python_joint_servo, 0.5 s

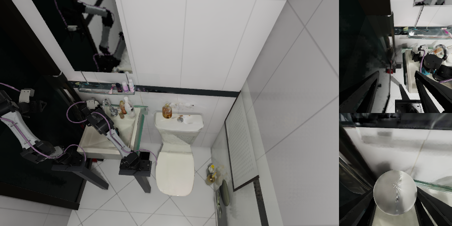R joints 52 127 73 25 34 17, 419 153 210, 89 23 -40, 25 -97 1, 63. L joints 46 63 91 -80 32 34, 217 324 494, 74 0 -67, 0 -100 0, 72. Camera -338 -482 1302, 56 4 -83, 7 -100 0
right.servo_j([0.903, 2.213, 1.282, 0.431, 0.590, 0.289])
right.gripper.move(0.063)
left.servo_j([0.797, 1.098, 1.584, -1.404, 0.563, 0.601])
left.gripper.move(0.072)

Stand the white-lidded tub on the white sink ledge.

right.servo_j([0.902, 2.235, 1.301, 0.454, 0.583, 0.267])
right.gripper.move(0.022)
left.gripper.move(0.071)
